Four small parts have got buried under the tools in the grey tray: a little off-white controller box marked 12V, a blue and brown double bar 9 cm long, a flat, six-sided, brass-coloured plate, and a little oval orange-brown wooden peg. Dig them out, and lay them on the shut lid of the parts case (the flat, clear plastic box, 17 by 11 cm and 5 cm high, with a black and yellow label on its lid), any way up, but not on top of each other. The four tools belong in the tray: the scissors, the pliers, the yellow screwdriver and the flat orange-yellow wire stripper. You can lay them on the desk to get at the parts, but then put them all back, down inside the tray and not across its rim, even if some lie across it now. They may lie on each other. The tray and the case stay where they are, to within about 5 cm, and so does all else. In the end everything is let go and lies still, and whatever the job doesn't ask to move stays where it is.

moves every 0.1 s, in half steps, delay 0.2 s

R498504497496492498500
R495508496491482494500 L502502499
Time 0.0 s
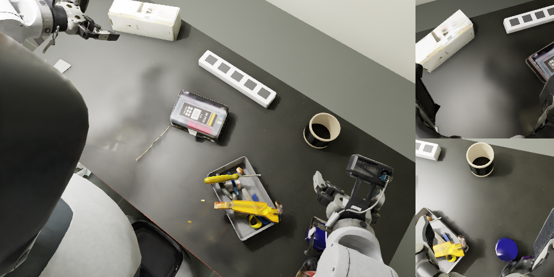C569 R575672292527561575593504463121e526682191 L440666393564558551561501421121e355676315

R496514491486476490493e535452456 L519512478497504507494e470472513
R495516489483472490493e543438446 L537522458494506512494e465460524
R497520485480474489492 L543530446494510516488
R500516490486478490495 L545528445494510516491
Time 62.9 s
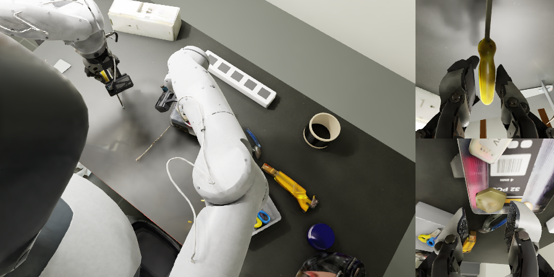C569 R499721344516598494539499592047e513630279 L427714375500600500415500447019e365607351

R532492454502514499505
R533496446504522499505
R535498445504520499500
R535498442503518501500
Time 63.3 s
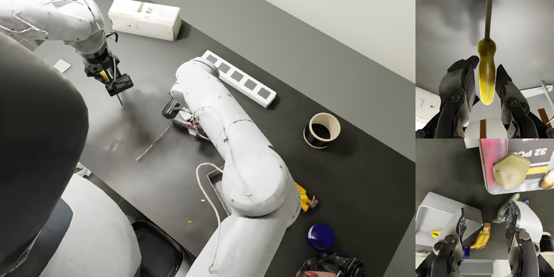C569 R505720334517598494551496586051e526624273 L427714375500600500415500447019e365607351

R537500438503518501500e548470460
R539500440503518498500e544472458
R540498438503520498506
R538500435503520501506
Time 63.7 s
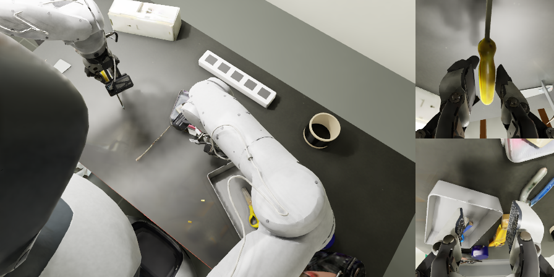C569 R512720322516598495562494578052e536620264 L427714375500600500415500447019e365607351

R539502437502518499500
R537502438503520498500
R536500436504520499500
R536500439504520499500
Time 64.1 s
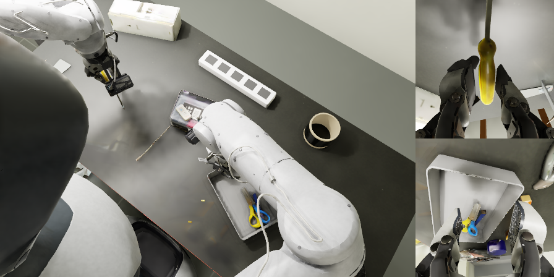C569 R518721311516599494571492570057e543618256 L427714375500600500415500447019e365607351

R536502439504524499507
R536502436504528499507
R528502452504522499505
R528504452504516499500
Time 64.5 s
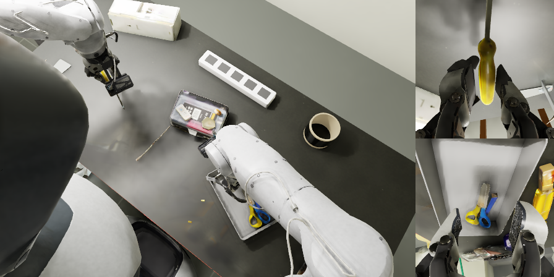C569 R525722299516599495581490557061e550616245 L427714375500600500415500447019e365607351

R530506448503514501500
R528506452500514500500e520512445
R521508464502510499500e515516455
R515512468501506502500
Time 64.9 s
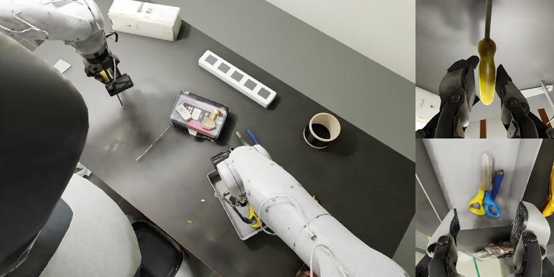C569 R531723288517598495588488546064e555617234 L427714375500600500415500447019e365607351

R512512472
R510508476500504500500
R508506480
R507506485
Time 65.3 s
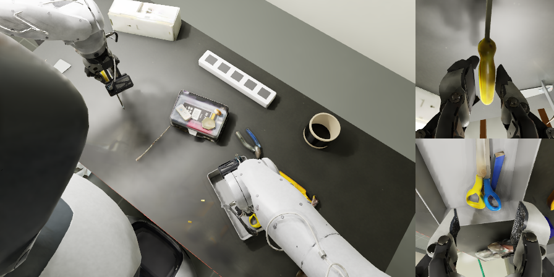C569 R534725283516599495589488543064e557619228 L427714375500600500415500447019e365607351

R508504490503502501500
R506502491
R506502488500504500500
R506502488
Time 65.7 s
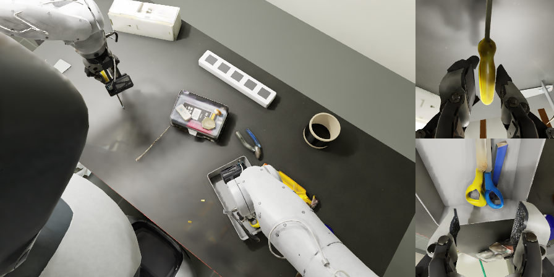C569 R535727280516599496590487543064e557619226 L427714375500600500415500447019e365607351

R506502491
R502500496
hold
hold
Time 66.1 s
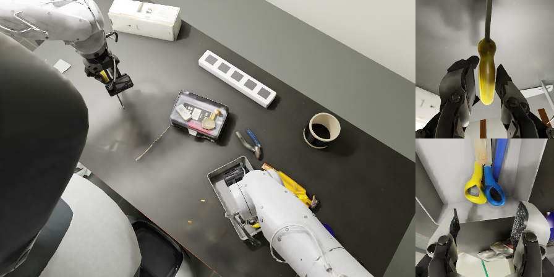C569 R536727279516599495590488541064e557620225 L427714375500600500415500447019e365607351

hold
R503510501496498498500
R505522497489494498500
R504536495489494498500
R501542497492496498500
R498532497
